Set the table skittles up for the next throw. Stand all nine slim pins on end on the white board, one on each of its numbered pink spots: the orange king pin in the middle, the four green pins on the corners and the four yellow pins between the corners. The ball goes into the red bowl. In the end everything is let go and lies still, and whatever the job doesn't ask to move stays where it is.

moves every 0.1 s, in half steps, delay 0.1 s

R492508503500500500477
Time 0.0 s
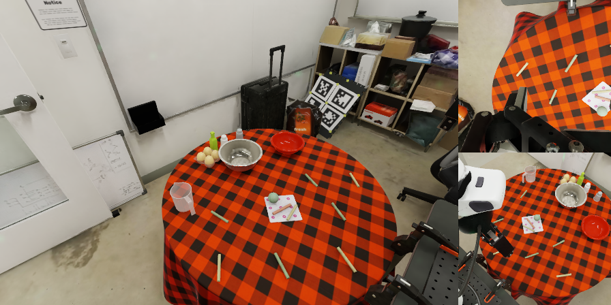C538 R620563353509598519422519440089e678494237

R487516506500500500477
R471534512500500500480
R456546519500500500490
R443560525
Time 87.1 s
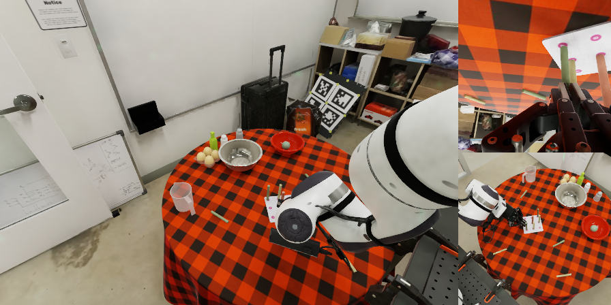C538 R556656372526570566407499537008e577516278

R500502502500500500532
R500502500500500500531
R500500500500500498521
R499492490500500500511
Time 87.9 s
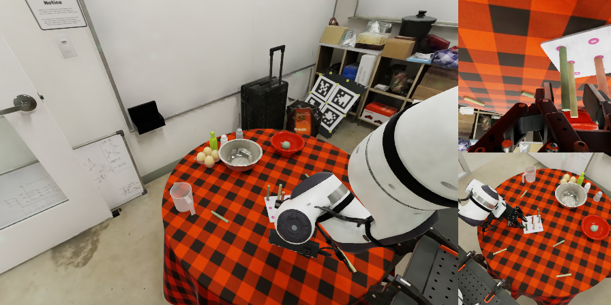C538 R556656371525571566407499537039e577516278

R538478432460484500500
R547482436449482499500
R550486444443480500500
R549486448442480503500
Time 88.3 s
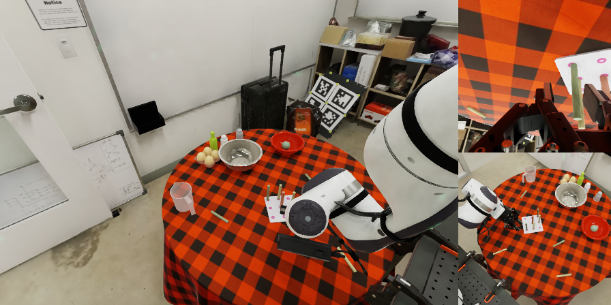C538 R559657363522581555405505530039e582509283

R547486451442480503500
R545486447442480505500
R542488445442478505500
R542488445444476504500
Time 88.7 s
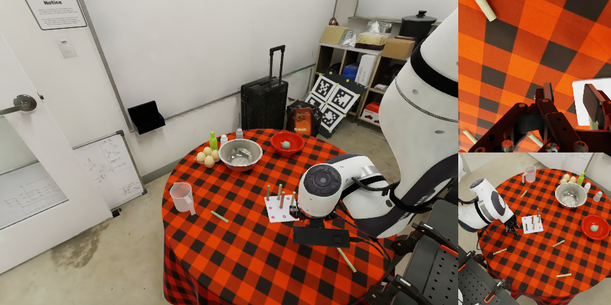C538 R565659358517594531403512519039e591500301

R544488445446476504500
R547490447446476504510
R551492446448476502510
R553492448447476500508
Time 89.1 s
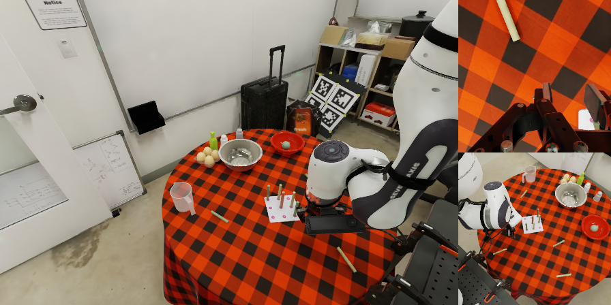C538 R569660353511599505401511506046e605497318

R555494447447474498500
R553496446447474498500
R549500446447474498500
R545508447445474498500
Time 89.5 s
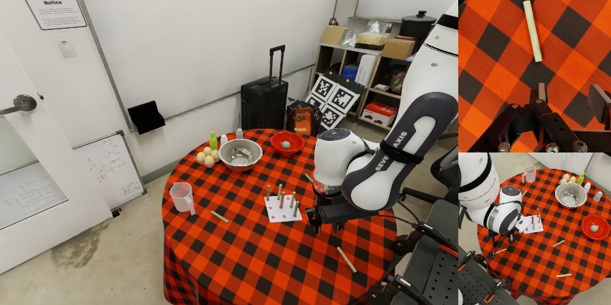C538 R576659347511597480401510493050e617497329

R541516447443476500500
R537524450443476500500
R535530450441476501500
R528538455451480499500
